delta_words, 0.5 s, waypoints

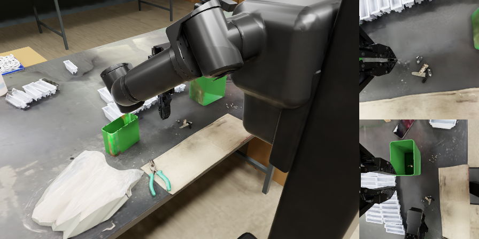R 86 439 1157, -13 99 1, -75 -9 -65, 30. L -62 680 980, 0 100 -1, 55 -1 -83, 7. Camera 740, 0 58 81, 100 0 0

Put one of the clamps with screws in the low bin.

R right 0 open 1 L left 45 up 48 near 28 tipaway 1 cw 31 close 7
